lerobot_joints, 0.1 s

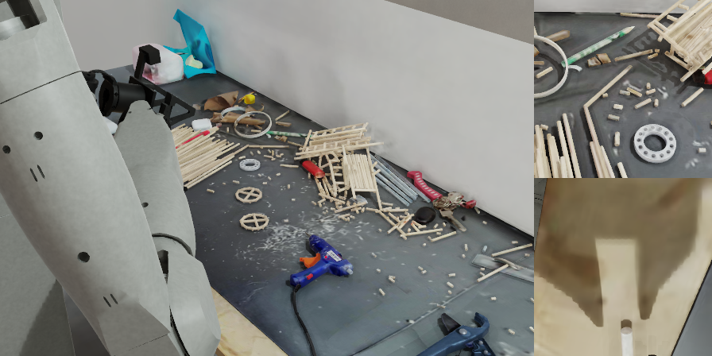R joints -12 -26 62 114 75 -48 99, 279 24 29, 0 0 -100, 96 28 0, 15. L joints -31 4 2 -126 5 26 0, 450 233 163, 94 -2 -34, -2 -100 1, 89. Camera -136 -877 703, 51 70 -49, 81 -59 0
{"right_j1.pos": -11.8, "right_j2.pos": -25.7, "right_j3.pos": 62.4, "right_j4.pos": 113.9, "right_j5.pos": 75.3, "right_j6.pos": -47.8, "right_j7.pos": 98.9, "right_grip.pos": 17, "left_j1.pos": -30.9, "left_j2.pos": 3.5, "left_j3.pos": 2.1, "left_j4.pos": -126.3, "left_j5.pos": 4.8, "left_j6.pos": 25.7, "left_j7.pos": -0.2, "left_grip.pos": 99}

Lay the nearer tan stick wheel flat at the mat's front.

{"right_j1.pos": -19.6, "right_j2.pos": -28.6, "right_j3.pos": 69.5, "right_j4.pos": 116.5, "right_j5.pos": 70.1, "right_j6.pos": -54.0, "right_j7.pos": 99.9, "right_grip.pos": 18, "left_j1.pos": -30.9, "left_j2.pos": 3.6, "left_j3.pos": 2.3, "left_j4.pos": -126.5, "left_j5.pos": 4.9, "left_j6.pos": 26.0, "left_j7.pos": -0.1, "left_grip.pos": 99}
